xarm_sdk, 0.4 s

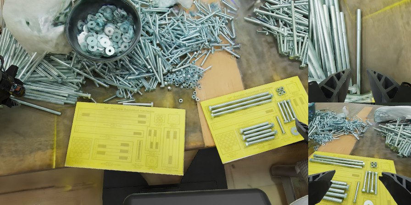R 253 -415 155, 77 29 -57, 35 -94 -1, 79. L 377 458 73, 0 0 -100, -95 33 0, 25. Camera 93 33 804, 33 -1 -94, -4 -100 0
right.set_servo_cartesian([253.3, -415.1, 154.8, -179.4, -55.0, 20.1])
right.set_gripper_position(850)
left.set_servo_cartesian([377.1, 458.4, 73.0, 179.8, 0.0, -109.0])
left.set_gripper_position(268)

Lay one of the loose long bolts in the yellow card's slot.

left.set_servo_cartesian([378.6, 459.9, 28.8, 179.8, 0.0, -108.5])
left.set_gripper_position(259)
